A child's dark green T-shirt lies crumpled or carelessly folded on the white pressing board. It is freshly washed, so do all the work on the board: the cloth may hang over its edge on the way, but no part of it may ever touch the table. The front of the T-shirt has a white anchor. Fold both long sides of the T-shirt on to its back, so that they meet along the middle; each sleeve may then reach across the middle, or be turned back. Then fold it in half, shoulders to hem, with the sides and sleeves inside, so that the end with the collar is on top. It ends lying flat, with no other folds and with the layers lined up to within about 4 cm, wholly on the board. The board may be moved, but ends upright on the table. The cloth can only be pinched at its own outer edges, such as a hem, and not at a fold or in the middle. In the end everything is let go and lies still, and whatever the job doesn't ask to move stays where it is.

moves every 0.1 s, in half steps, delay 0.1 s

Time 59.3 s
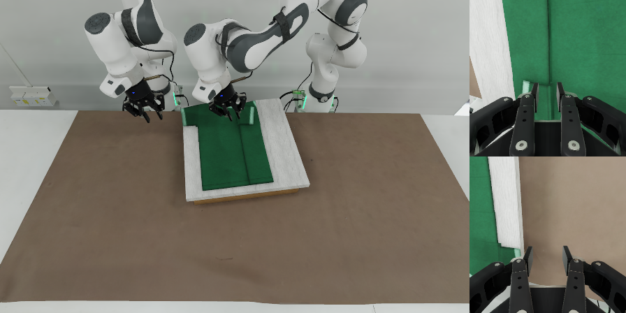C554 R434675417519598499403519486044e402586532 L504677423528596506404528496026e585596484

R656564501506504496500 L670474557496574536500
R646566497508502496500 L684494563490576532500
R616558493508502496500 L686502565486578530500
R592548491508502496500 L682502565482578530500
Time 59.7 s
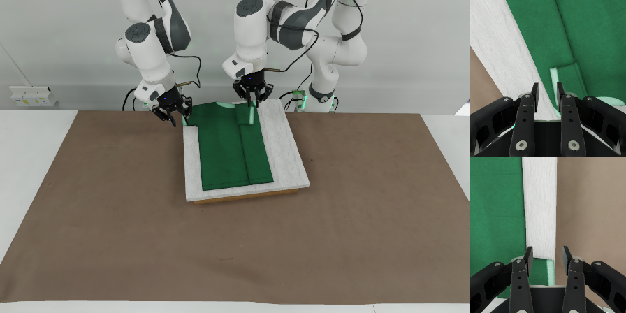C554 R453682419519598498403518487044e404585529 L519668429509599504404508527026e599586508

R562530490508502496500 L674500565480580530505
R542514490506502494500 L664500567478580532505
R530504490506502494500 L656504569474582532505
R528498490506502494500 L650510569472582532500
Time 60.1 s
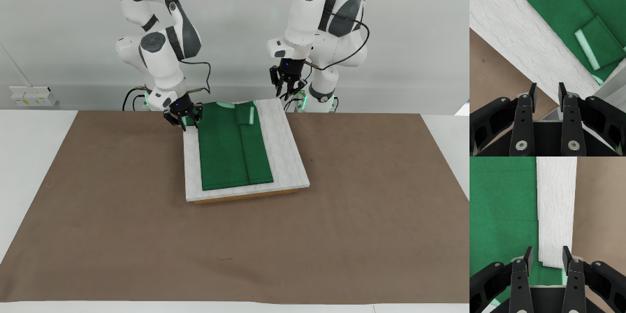C554 R461688419518598500402518487044e407585523 L548665437490599498425494566031e618590540

R526498490506502494500 L634528565470574528500
R526498490506502494500 L618540561468568526500
R522500490504502496500 L590548547470554518500
R516504492 L572548536472542510500
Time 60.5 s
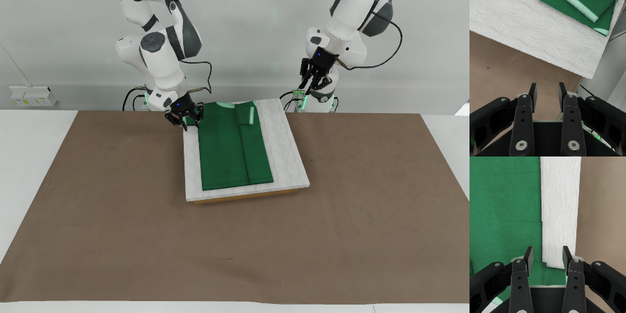C554 R463687418520598500403520488044e407585523 L569666446471596495454491588031e635603559

R508504496 L546536520478526502500
R502502498 L526526508482516496500
L516516498486508492500
R498498502 L512514492488506490500
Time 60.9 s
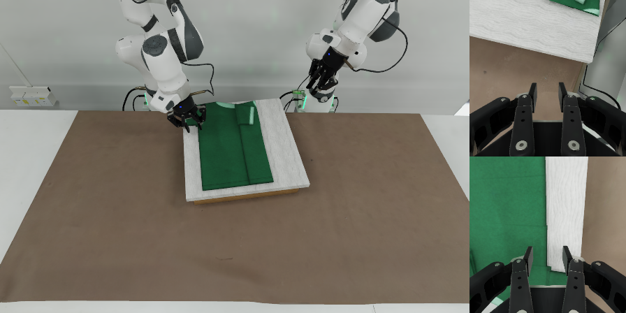C554 R465688417521598501403521489044e408584520 L575670450463593493466494594031e642613567

R498496504 L512512490490504490500
R498498506 L512512490490504490500
R498498506 L510510494492504492500
R498498504 L506506498494502494500
